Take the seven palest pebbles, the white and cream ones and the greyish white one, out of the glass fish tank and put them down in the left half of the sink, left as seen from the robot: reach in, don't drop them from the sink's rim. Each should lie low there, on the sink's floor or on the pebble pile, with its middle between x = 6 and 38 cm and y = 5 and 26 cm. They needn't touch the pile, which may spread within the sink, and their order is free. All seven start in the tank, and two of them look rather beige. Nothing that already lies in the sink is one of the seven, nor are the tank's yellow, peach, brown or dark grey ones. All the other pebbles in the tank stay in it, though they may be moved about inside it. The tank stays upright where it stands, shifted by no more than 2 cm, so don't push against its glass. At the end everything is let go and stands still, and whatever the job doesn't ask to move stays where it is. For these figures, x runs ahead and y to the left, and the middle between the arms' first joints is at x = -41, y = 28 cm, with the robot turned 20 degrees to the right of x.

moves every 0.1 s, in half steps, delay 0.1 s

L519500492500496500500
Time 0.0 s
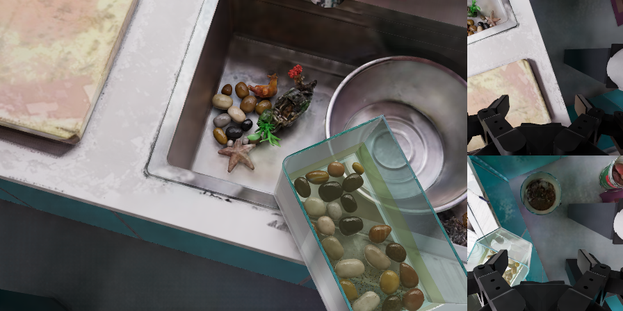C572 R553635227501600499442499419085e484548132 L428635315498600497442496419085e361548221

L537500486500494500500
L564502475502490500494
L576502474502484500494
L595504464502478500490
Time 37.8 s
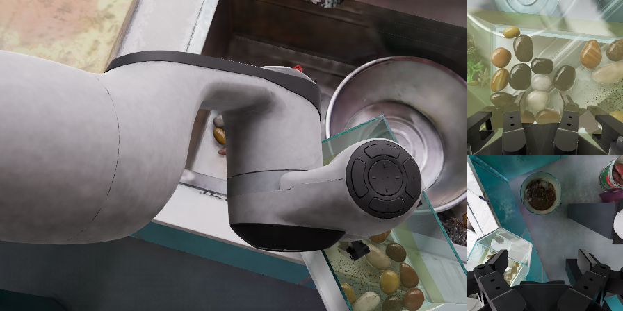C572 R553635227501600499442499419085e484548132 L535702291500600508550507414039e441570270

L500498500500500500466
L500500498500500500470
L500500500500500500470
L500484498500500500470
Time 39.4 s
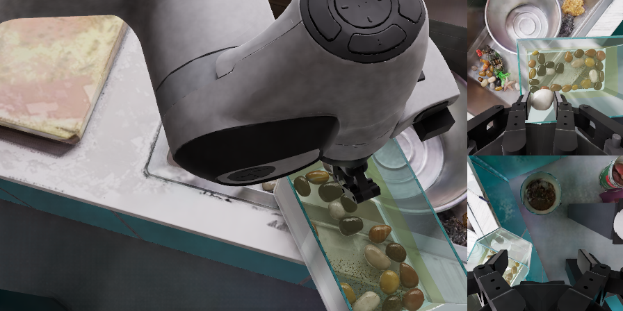C572 R553635227501600499442499419085e484548132 L529651301514599502534497406030e415549264

L430528600499520486490
L442566598499520488490
L449580598501520490490
L460590586505522493490
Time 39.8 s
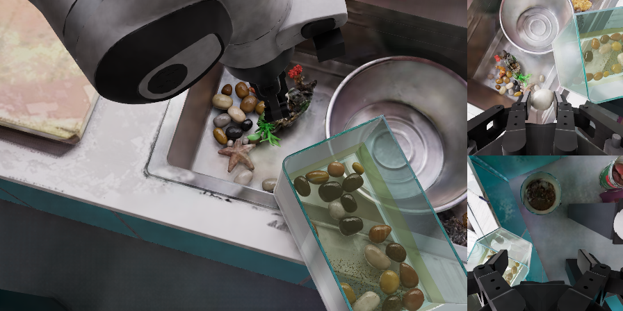C572 R553635227501600499442499419085e484548132 L514659322523597499519495402030e408548268

L464594584507522493490
L468598580508520497490
L468602582508520501490
L480602582511520505490
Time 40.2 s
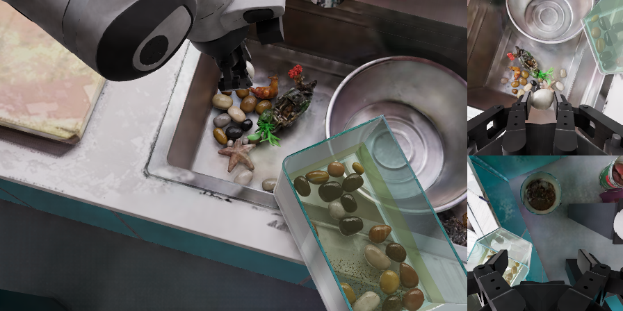C572 R553635227501600499442499419085e484548132 L504682342525597500501500400030e415556282

L486602584513518507490
L498606581513518509490
L508608580513518511490
L535608573513516513490
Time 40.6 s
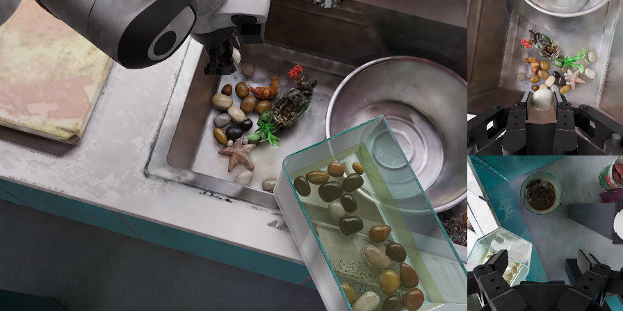C572 R553635227501600499442499419085e484548132 L502702356520598505489507401030e423569294

L557606567511514513490
L567606552509512513490
L559606546509512513490
L542598536509508509490
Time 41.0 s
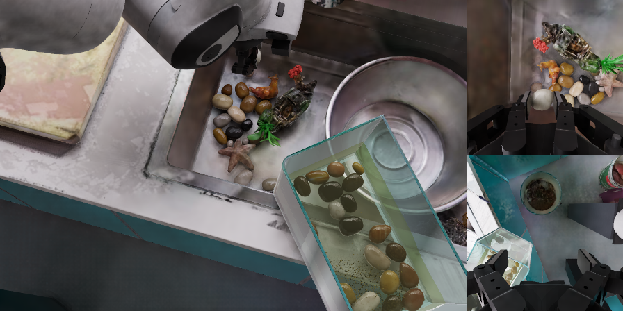C572 R553635227501600499442499419085e484548132 L514729369511599511475513404030e437596301

L531592527507506507490
L516574518503504506490
L512562515
L507542509
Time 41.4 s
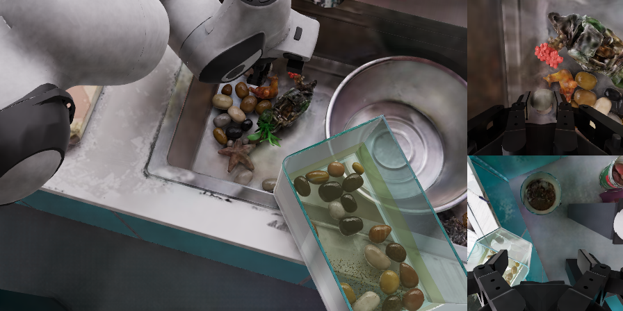C572 R553635227501600499442499419085e484548132 L518746372508599513472515405030e443614302

L505534506
L500526502
L496528500
L494528497500500500514
